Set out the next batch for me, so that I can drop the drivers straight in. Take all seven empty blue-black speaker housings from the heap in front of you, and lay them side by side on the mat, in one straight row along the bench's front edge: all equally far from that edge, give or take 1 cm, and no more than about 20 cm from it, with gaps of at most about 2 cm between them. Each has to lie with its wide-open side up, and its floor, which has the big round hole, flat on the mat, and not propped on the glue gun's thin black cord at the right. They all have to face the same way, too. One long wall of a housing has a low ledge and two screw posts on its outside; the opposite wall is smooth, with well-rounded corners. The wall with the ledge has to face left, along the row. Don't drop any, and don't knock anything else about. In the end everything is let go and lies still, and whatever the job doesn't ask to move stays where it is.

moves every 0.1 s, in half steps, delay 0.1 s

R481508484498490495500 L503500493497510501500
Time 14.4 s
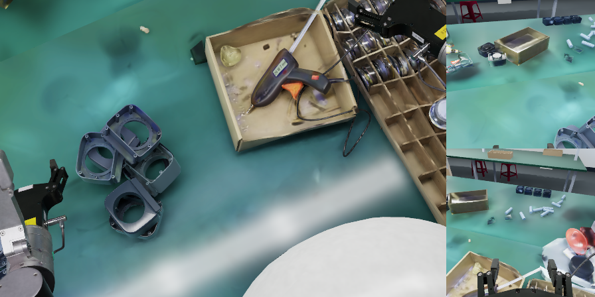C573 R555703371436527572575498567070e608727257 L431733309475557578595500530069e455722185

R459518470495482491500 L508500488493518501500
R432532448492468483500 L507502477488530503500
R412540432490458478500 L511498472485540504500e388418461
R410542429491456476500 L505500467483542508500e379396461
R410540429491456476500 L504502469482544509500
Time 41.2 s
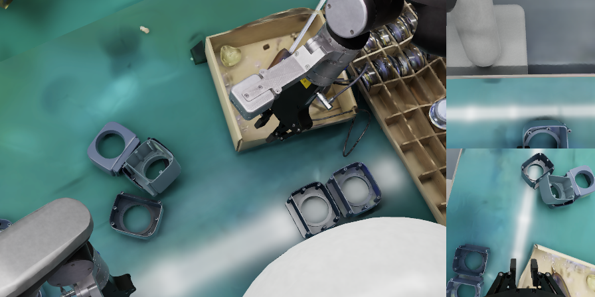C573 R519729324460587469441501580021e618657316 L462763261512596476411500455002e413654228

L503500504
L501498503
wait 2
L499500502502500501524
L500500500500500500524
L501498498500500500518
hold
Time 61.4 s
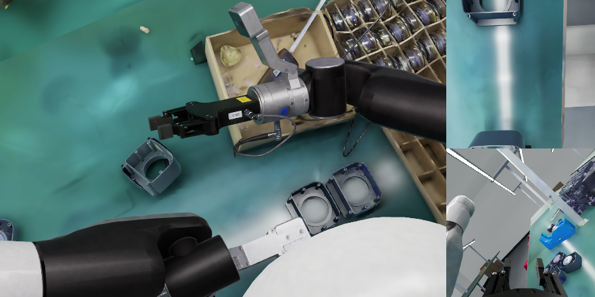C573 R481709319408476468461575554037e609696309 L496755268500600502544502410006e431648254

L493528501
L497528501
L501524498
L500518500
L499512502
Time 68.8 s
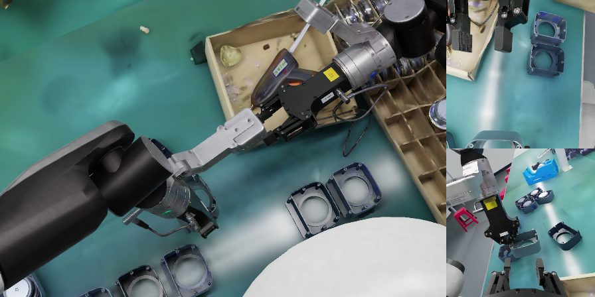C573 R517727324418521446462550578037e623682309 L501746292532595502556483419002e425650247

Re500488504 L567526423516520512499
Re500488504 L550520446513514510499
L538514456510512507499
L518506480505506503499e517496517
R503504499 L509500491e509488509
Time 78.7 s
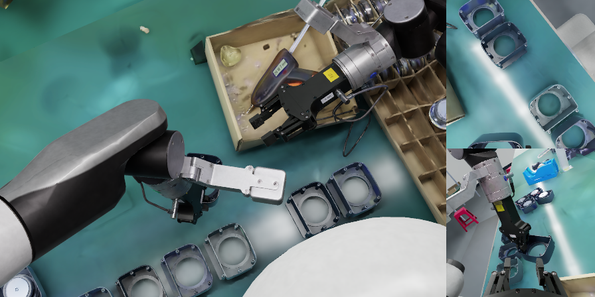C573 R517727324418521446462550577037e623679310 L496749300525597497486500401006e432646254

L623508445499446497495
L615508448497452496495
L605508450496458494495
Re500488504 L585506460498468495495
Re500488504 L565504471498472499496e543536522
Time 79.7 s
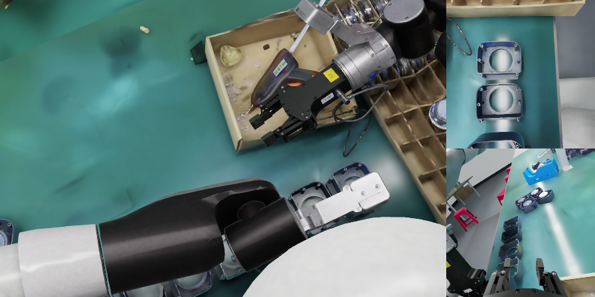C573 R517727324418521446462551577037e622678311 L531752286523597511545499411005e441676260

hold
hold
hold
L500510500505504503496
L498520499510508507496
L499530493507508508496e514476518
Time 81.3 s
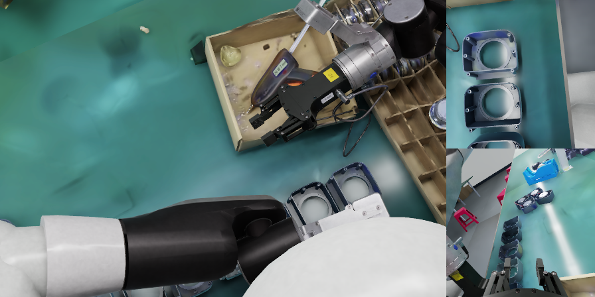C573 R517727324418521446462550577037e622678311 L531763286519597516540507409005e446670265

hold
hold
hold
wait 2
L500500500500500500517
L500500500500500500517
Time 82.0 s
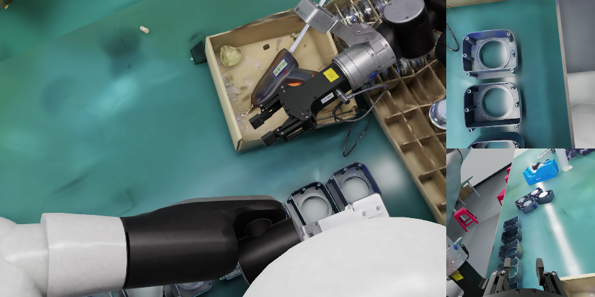C573 R517727324418521446462550577037e622678311 L530763286519597516540507409007e447669265

L500500500500500500513
hold
hold
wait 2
L497482496
L494464493
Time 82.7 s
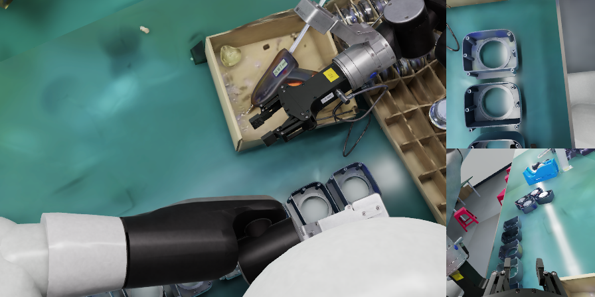C573 R517727324418521446462550577037e622678311 L530763286519597516540507409021e447669265

L481436493
L470416493
L447424500e453414473
L428442504e446410459
L428462508
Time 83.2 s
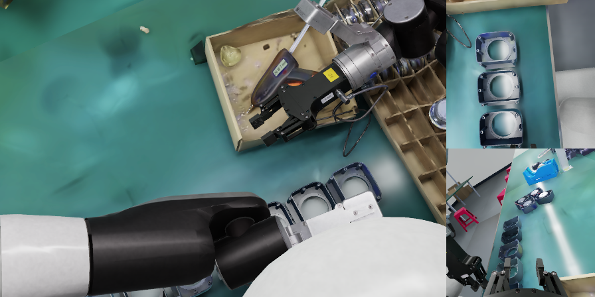C573 R517727324418521446462550577037e622678311 L525748282520597514540505408021e440657262

L444474507
L471488502e484470482
L488496501e500478496
hold
hold
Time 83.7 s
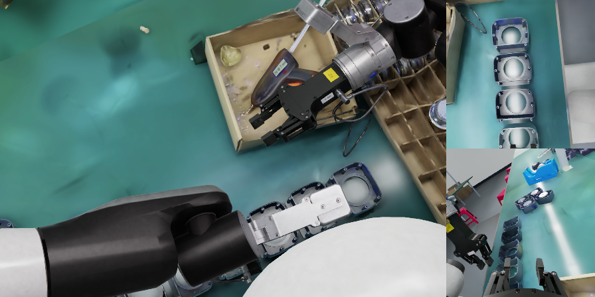C573 R517727324418521446462550577037e622678311 L513743284519597516540507409021e432646255

hold
hold
hold
hold
hold
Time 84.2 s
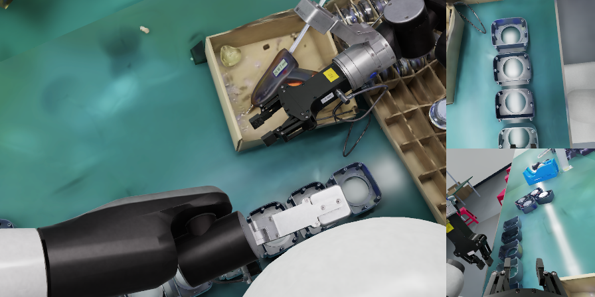C573 R517727324418521446462550577037e622678311 L513743283519597516540507409021e432646255

hold
hold
hold
hold
hold
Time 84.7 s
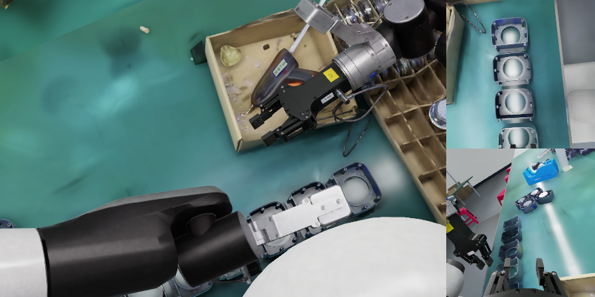C573 R517727324418521446462550577037e622678311 L513743283519597516540507409021e432646255

hold
hold
hold
hold
hold
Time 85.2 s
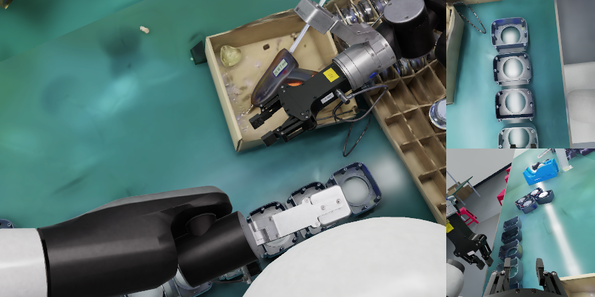C573 R517727324418521446462550577037e622678311 L513743283519597516540507409021e432646255

done
